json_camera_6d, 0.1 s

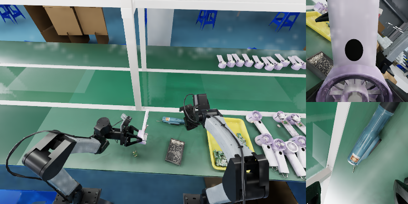R 173 87 807, -27 13 95, 30 95 -4, 80. L -63 173 713, 99 10 -4, -6 19 -98, 63. Camera 832, 1 -63 -78
{"right": {"position": [0.173, 0.087, 0.807], "rotation": [0.913, -0.277, 0.300, 0.302, 0.953, -0.040], "gripper": 0.080}, "left": {"position": [-0.063, 0.173, 0.713], "rotation": [0.090, -0.977, -0.193, -0.062, 0.188, -0.980], "gripper": 0.063}}

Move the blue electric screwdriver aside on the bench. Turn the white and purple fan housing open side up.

{"right": {"position": [0.164, 0.083, 0.796], "rotation": [0.834, -0.448, 0.323, 0.400, 0.893, 0.206], "gripper": 0.080}, "left": {"position": [-0.063, 0.173, 0.714], "rotation": [0.090, -0.977, -0.194, -0.062, 0.189, -0.980], "gripper": 0.032}}
